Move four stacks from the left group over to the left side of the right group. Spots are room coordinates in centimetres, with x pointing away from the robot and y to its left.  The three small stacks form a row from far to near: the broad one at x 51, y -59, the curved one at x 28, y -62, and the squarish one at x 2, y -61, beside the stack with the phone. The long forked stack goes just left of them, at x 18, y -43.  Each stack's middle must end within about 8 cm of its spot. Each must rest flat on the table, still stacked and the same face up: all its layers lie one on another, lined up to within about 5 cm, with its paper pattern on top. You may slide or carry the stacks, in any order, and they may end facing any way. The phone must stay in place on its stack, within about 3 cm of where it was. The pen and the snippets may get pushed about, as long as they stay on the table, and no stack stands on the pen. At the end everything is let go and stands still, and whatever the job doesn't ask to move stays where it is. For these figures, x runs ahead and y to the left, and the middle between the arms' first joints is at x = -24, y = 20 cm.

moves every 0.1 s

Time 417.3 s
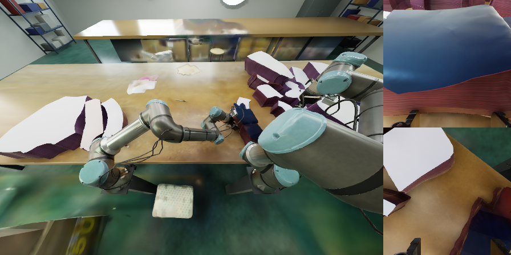C555 R653626360500600499419500441085 L601690390574567510513500401087

R493488504504506502500 L526501497501500497500
R493488504504505502500 L526501497501500497500
R493488504504505502500 L526501497501500497500
R493488504504505502500 L525501497500500497500
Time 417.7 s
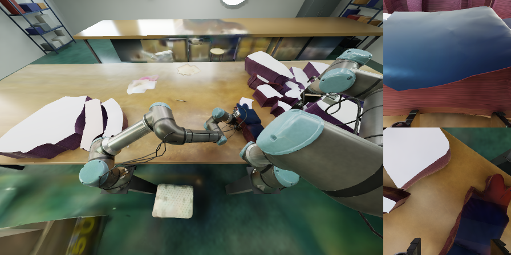C555 R651623361498600502417500445085 L608690389576564510513500401087

R493488505504506502500 L525501497
R493487505504506502500 L525501496500500497500
R493487505504506502500 L525501496
R493488504504506502500 L526501496500500497500
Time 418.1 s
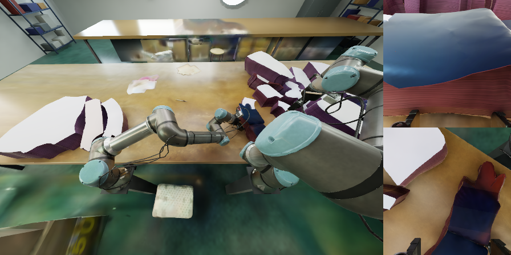C555 R650621362497600505414500448085 L613690389577563510513500401087

R493488504504506502500 L526501496500499497500
R492488504504506502500 L526501497501499497500
R493488504504506502500 L525501497
R493489504503505502500 L523501497501500497500
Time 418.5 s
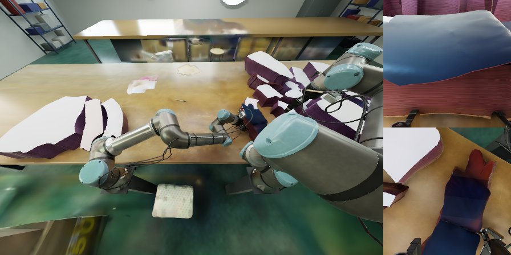C555 R648618364495599509412500453085 L620690388579561511514500401087

R495491503503504502500 L519501497
R495491503503504501500 L518501497
R495492502503504501500 L516501497
R496492502503504501500 L516501498
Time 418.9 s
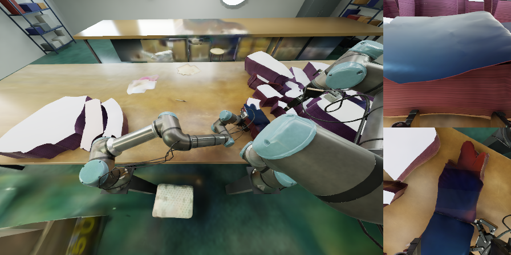C555 R646616364494599512410500456085 L625690387580559511514500401087

R496492502502504501500 L515501498
R496493502502504501500 L514501498
R496493502502503501500 L513501498
R497494502502503500500 L512502498500499500500
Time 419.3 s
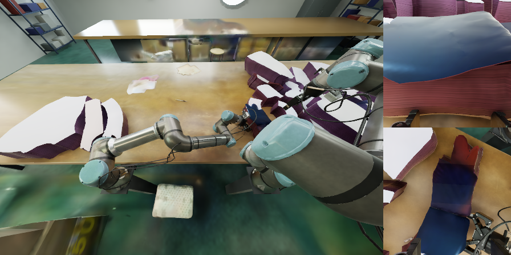C555 R645614365493599513409500459085 L628690387580559511514500401087

R497494502502502500500 L511502498
R497495501 L509502498
R498495501502502500500 L508502498
R498496501 L507501498
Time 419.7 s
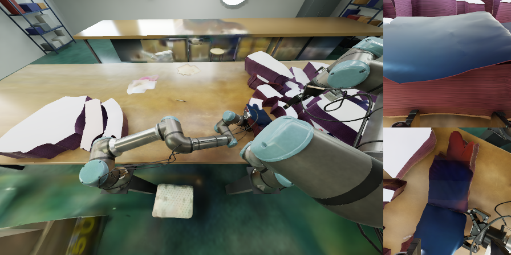C555 R645613366493599515408500461085 L630690387580559512515500401087

R498496501 L507501498
R498496501501502500500 L507501498
R498497501 L506501498
R498497500 L506502498
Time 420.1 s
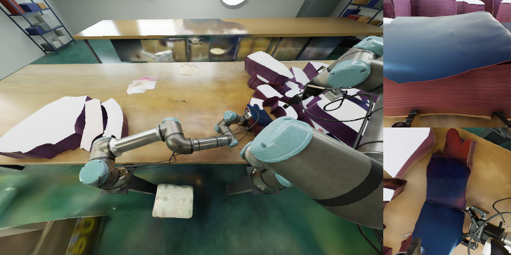C555 R644612366493599516408500462085 L632690387580559512515500401087

R498497500501501500500 L505502498
R499497500 L505502499
R499497500501501500500 L504502499
R499497501501502501500 L504502499
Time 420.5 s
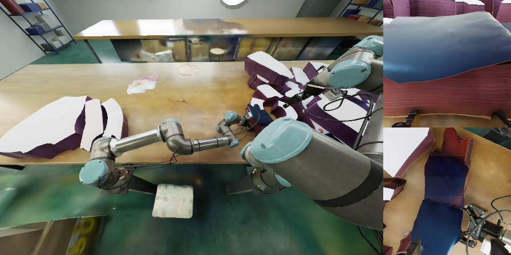C555 R644612366493598516407500463085 L633690387580559512515500401087

R498496501 L503502499
R498496501502502501500 L503501499
R498496501 L503502499
R498496501 L503501499
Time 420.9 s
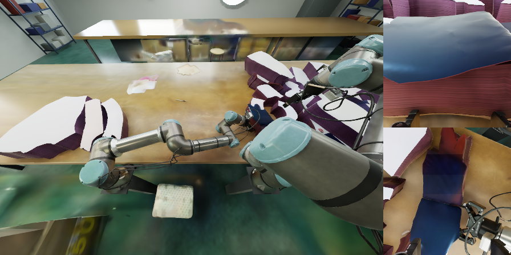C555 R643611366493598518407499464085 L634690387580559512515500401087

R498496501501502500500 L503502500
R499497500 L502502500
R499498500 L501502499
L501502499
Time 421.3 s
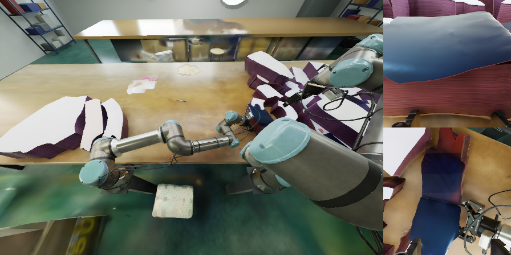C555 R643611367493598518406499465085 L634690387580559512515500401087

hold
hold
hold
hold
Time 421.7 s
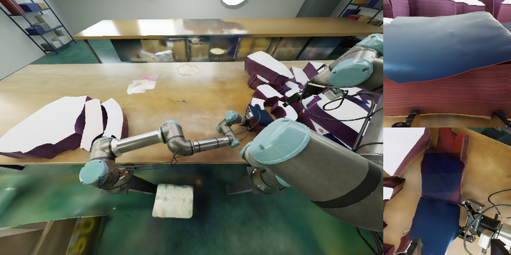C555 R643610367493598518406500466085 L634690387580559512515500401087

hold
hold
hold
R498498501501501500500 L498498501
R497495502502502501500 L497498501
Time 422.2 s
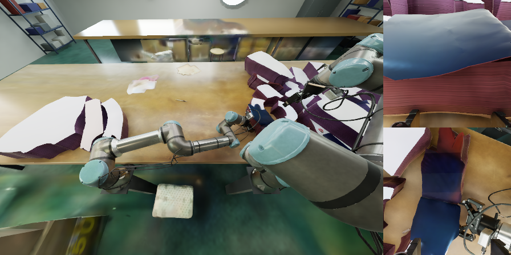C555 R643610367493598519406500466085 L634692386580559512515500401087

R495492503503504501500 L491495500
R494490504504505501500 L487489499
R493489504504506502500 L482488499
R493488505505506501500 L482484499500500501500
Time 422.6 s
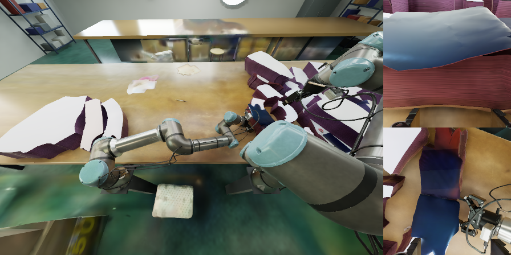C555 R642608367493597522405500469085 L631691386579560512515500401087

R493488505505506501500 L484480499499500502500
R493488505505506501500 L487476499499500503500
R494488505504506501500 L489474500499500504500
R493488505504506502500 L490473500499500505500
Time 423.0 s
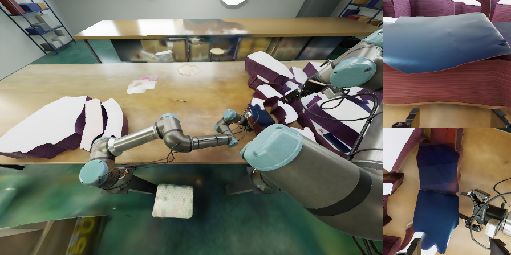C555 R640605369493596526403500474085 L628687385578562511515500401087

R493488505504506502500 L490473500499500505500
R493488505504506501500 L490473500500500505500
R493488505504505501500 L490473500500500505500
R493488505504505501500 L490473500500500505500
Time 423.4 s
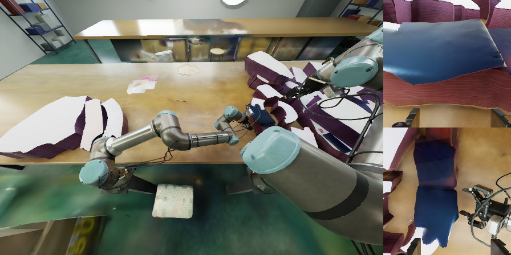C555 R638603370494595529402500479085 L626682385575565511514500401087

R493488505505505501500 L490473500499500505500
R493488505505506501500 L490472500499500505500
R493488505505506501500 L490472500499500505500
R493488505505506501500 L490472500499500505500
